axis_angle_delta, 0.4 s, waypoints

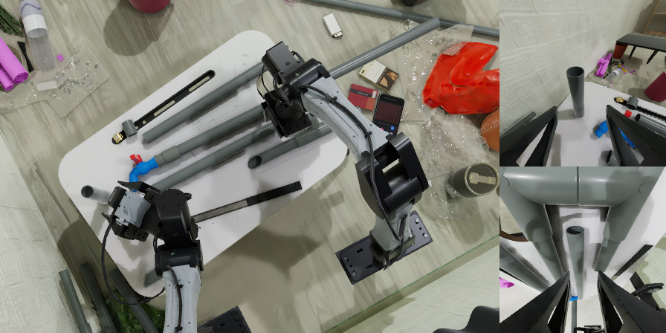R 352 -133 68, -5 32 -95, -100 -2 5, 40. L 356 242 126, 74 56 -36, 60 -80 1, 70. Camera 151 42 1285, 12 -7 -99, -46 -89 0

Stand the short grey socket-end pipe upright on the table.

right position: -1.8 -6.2 5.2; rotation: -0.50 -0.86 -0.13 8.6; gripper: 4.0
left position: -2.1 -0.7 1.1; rotation: 0.14 -0.48 0.87 2.3; gripper: 7.0
